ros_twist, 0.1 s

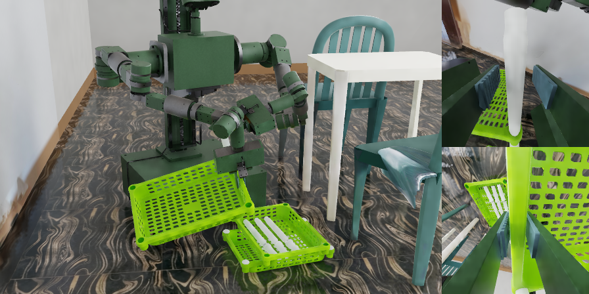R 577 -117 422, -27 24 -93, -29 -94 -16, 19. L 503 -142 596, -19 -93 -31, -95 10 29, 46. Camera 1907 -905 1111, -83 44 -34, 47 88 0

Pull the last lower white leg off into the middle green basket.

right_twist: {linear: {x: 0.000, y: 0.000, z: 0.000}, angular: {x: 0.00, y: 0.00, z: 0.00}}
right_gripper: {position: 0.000}
left_twist: {linear: {x: 0.006, y: -0.051, z: 0.024}, angular: {x: 0.00, y: 0.00, z: 0.00}}
left_gripper: {position: 0.045}
